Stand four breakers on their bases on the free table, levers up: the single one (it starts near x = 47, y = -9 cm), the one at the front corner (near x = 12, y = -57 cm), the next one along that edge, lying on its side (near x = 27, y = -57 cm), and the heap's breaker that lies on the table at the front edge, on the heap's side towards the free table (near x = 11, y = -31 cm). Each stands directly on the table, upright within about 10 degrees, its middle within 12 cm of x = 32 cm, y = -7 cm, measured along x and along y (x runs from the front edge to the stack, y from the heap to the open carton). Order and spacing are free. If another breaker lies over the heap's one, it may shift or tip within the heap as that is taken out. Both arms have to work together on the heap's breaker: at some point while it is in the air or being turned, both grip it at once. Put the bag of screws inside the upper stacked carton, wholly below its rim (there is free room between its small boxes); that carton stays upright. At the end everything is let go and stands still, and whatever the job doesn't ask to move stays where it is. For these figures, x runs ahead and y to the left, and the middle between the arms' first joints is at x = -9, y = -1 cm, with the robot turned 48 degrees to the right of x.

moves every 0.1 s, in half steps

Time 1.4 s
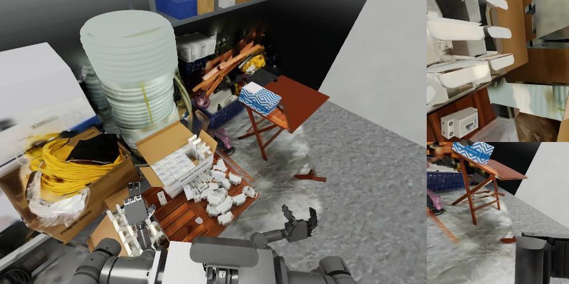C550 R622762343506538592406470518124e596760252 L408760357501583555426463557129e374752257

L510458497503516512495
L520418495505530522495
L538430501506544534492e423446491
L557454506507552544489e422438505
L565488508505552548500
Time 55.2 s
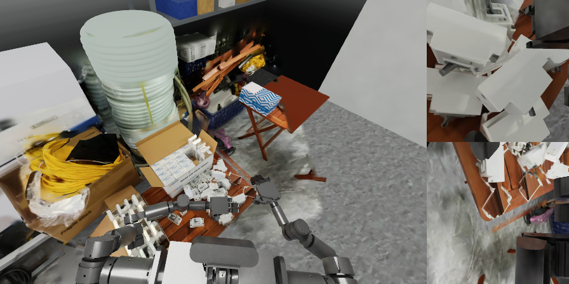C550 R572760371486597520478517404077e648747275 L525795354492599509587502549102e410741319

L510536493515506507500
L507536491515504507500
L503532492513500507500
L500526496511500507500
L498520498508500505500e505514484
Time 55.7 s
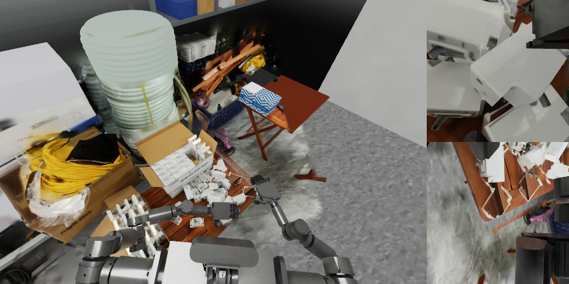C550 R572760371486597520478517404077e648747275 L526803353486597520588503548102e413743316

L498510500e503514484
L498504500
L500500500500500500460
L500500500500500500460
L500500500500500500493
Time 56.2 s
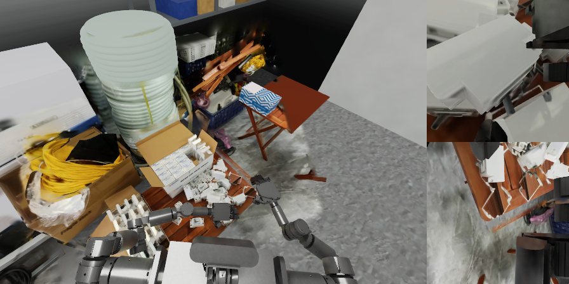C550 R572760371486597520478517404077e648747275 L526804352486597522588502547066e413745314

L500500500500500500493
L500500500500500500510
hold
L500500500500500500505
hold
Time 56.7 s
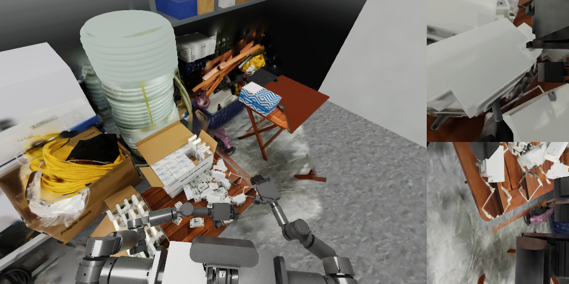C550 R572760371486597520478517404077e648747275 L526804352486597522588502548057e413745315

hold
hold
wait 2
L503490488494502498500
L504478474490504499500
L503460462480508495500
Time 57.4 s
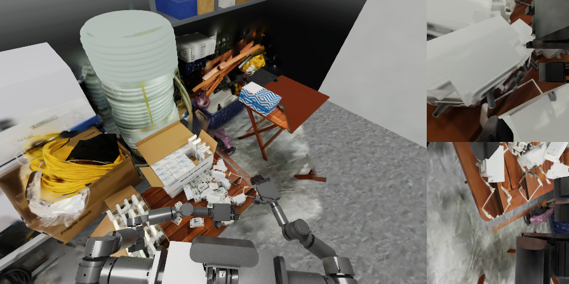C550 R572760371486597520478517404077e648747275 L526801348487598515589504545057e412743317

L501448456472510494500e481490511
L498468476484504495500e490500501
L498494498
hold
hold
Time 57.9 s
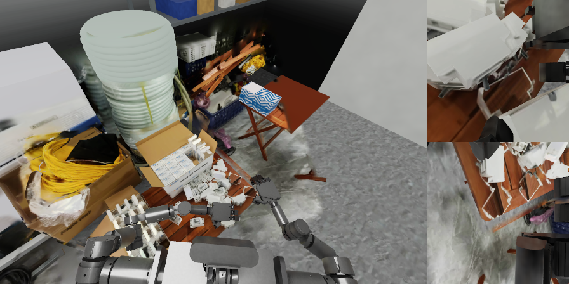C550 R572760371486597520478517404077e648747274 L526796344490599506590506543057e409742317

hold
hold
R483498485506480502500 L481474479483502491500
R464496470512462503500 L461448459467502482500
R440498444522450501489 L432440469456492479500
R421498423530444502489 L413438482452484479500e412524446
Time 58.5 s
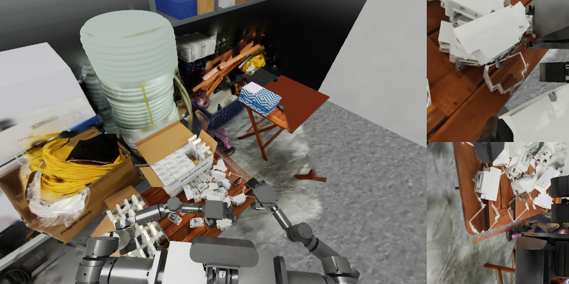C550 R562758363476593527506529405066e648747265 L516784338504598480590505544057e398745313

R413496406532454502500 L415454494459482483500e424520445
R413496398532466502500 L426470499467484488500
R409496394537476510500e285534352 L442474500471486492500
R406496392541480515500 L452478501477488492500
R403494394548486525500 L476490500488494495500e483504479
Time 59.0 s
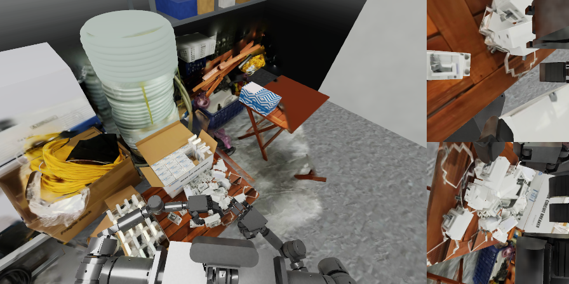C550 R538758336463577552527563427065e608757233 L500777338517589457584509553057e383747303

R403500402556492528500 L494500498
R401510423546494527500
R398524443536494522500
R414534468519502513500
R431536487503508510500
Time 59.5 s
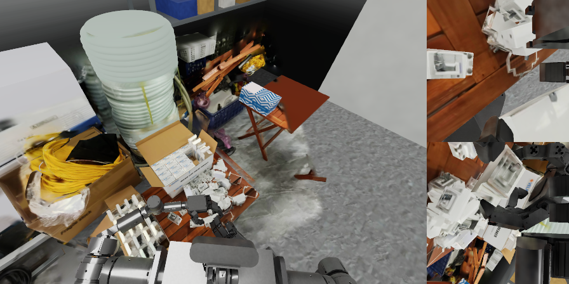C550 R514765321452549572516586452065e588756237 L500777338518588456584510554057e383747302

R464522494498504504500
R490504499e501502508
hold
hold
hold
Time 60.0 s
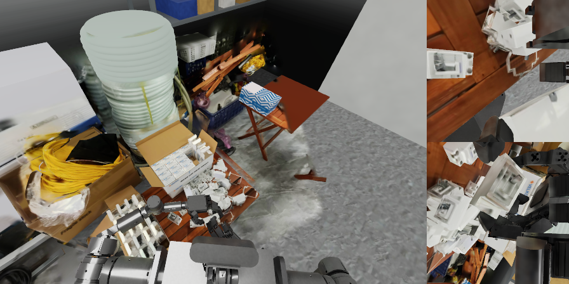C550 R511766321452549573514586451066e586755240 L500777338518588456584510553057e383747302

hold
R495512520502496494500
R489524539505494488500
R491524541507494487500
R492520535505494490500
R496518526503494492500
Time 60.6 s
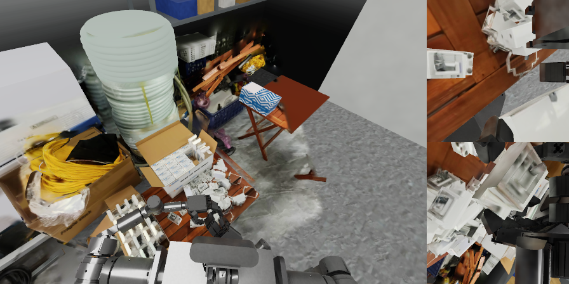C550 R508771329452550572524586456066e588757250 L500777338518588456584510553057e383747302

R499516520502496494500
R501510510
hold
R500500500502500500460
R500500500502500500460
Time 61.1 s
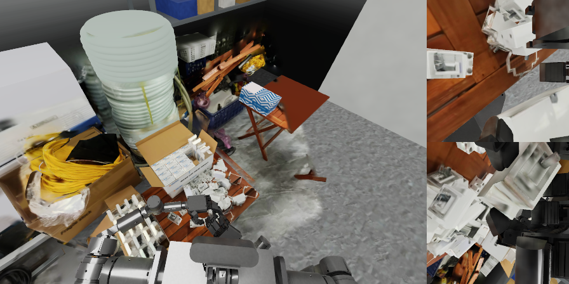C550 R508773331453551572526586457032e589757254 L500777338518588456584510553057e383747302

R500500500500500500490
R500500500500500500490
R500500500500500500490
hold
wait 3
L500500500500500500540
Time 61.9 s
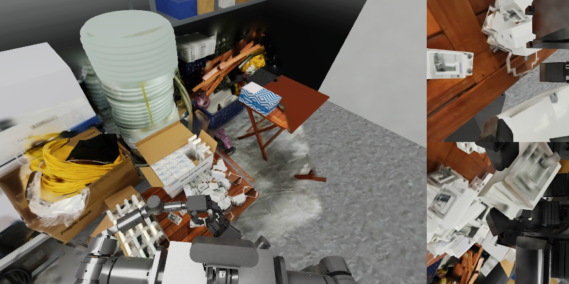C550 R508773331452551572526586457032e589757254 L500777338518588456584510553068e383747302

L500500500500500500540
L500500500500500500533
L500500500500500500520
L500500500500500500509
hold
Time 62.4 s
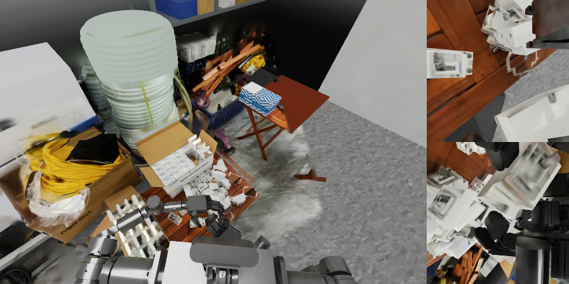C550 R508773330452551572526586457032e589757254 L500777338518588456584510553108e383746303

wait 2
L495490514500496500500
L490482527498492500500
L473466544498490500500
L460450555498486502500
R479526479489492493490 L432432539502490502500
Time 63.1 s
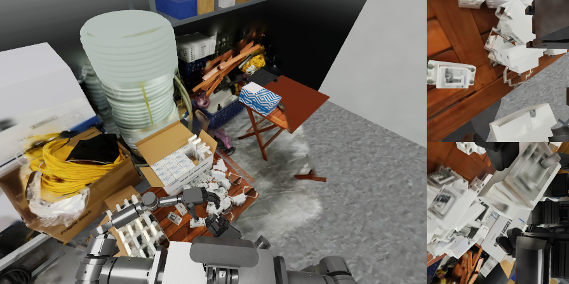C550 R508774330452552571528585456032e588757254 L493767347521587456579511560108e375740306

R457550459481486485490 L411424514504498504500
R433556456466484478490 L406426480503504508500
R413552464454484473490 L411432456505508512500
R408540468452486473490 L430448447505508518500
R408534472452486471490e496504500 L448460445505506520500
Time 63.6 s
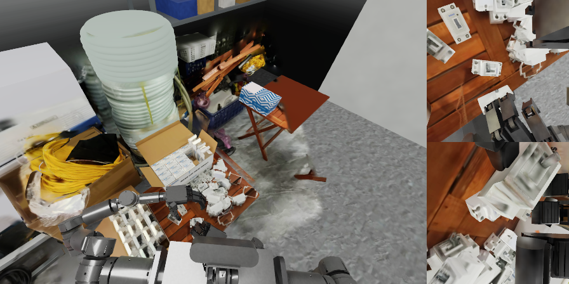C550 R487787320458583537552555435032e586757248 L472750338511590458581517557109e354718306

R406536480452488469490e499506540 L472480472503502512500
R405540488454488469490 L492496495
R418544502466490472490
R431542517478492473490
R449532521485492481490
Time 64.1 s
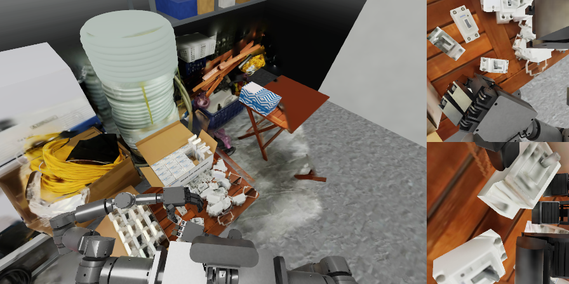C550 R466798318479598501568515428032e581755267 L470748335507591458580519556109e350710307

R466524524493492484490
R481520511495496492490
R492516507
R498514500
R498508498
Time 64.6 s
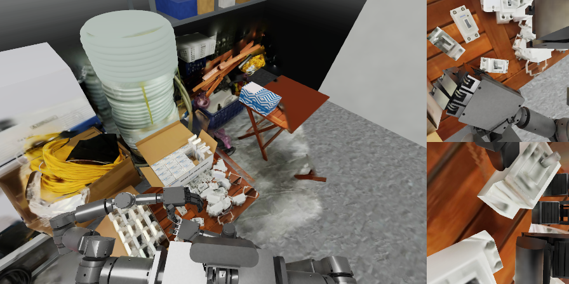C550 R462804320484599498570510429032e574750273 L470748335507591458580519556109e350710307

hold
hold
hold
hold
R500500500500500500540
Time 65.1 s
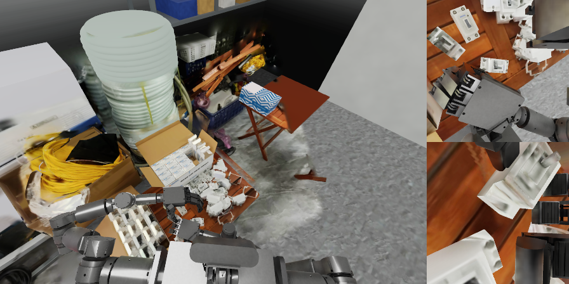C550 R462804321484599499570510429036e573749273 L470748335507591458580519556109e350710307

R500500500500500500540
R500500500500500500526
R500500500500500500505
hold
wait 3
R502488500496500504500
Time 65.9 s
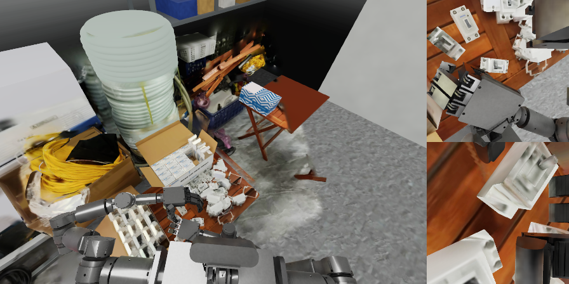C550 R462803321483599498570510429065e574750273 L470748335507591458580519556109e350710307

R504478500492498507500
R508460501487498513500
R510446503483498519500
R536440502497496520500
R560442498513494519500e577534483
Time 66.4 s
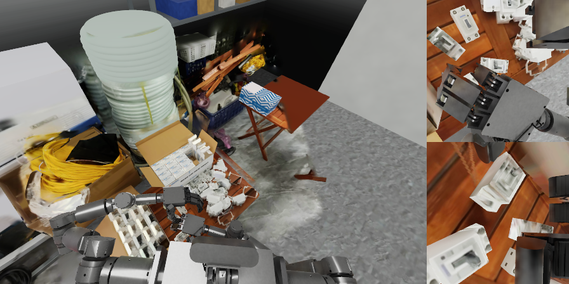C550 R467789321468594491570517430065e582753274 L470748335507591458580519556109e350710307

R564454494517494515500
R556458494515496513500
R530476498509498507500
R508496497
hold
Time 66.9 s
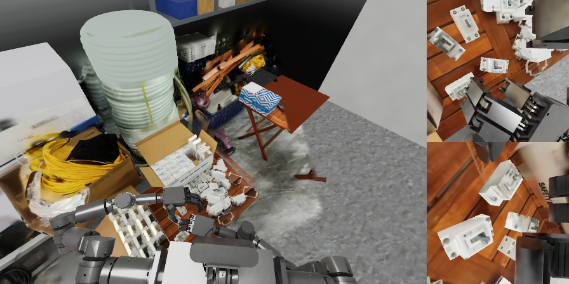C550 R476782320461592498570528434065e593758270 L470748335507591458580519556109e350710307

hold
hold
hold
hold
hold
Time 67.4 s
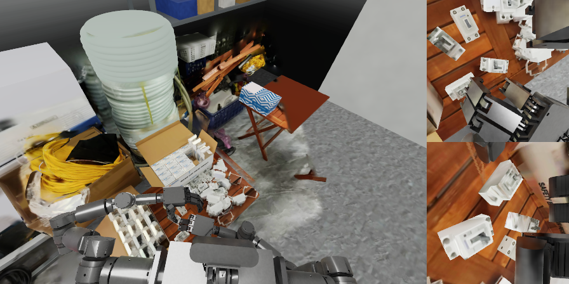C550 R476782320461592498570528434065e593758270 L470748335507591458580519556109e350710307

hold
hold
hold
hold
hold
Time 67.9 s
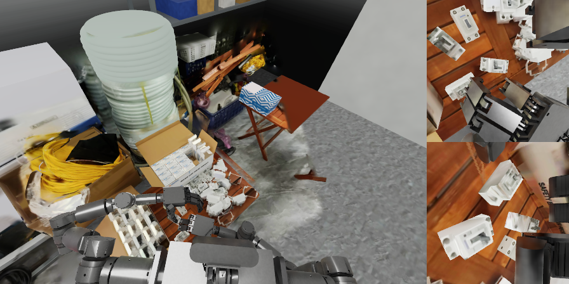C550 R476782320461592498570528434065e593758270 L470748335507591458580519556109e350710307

done
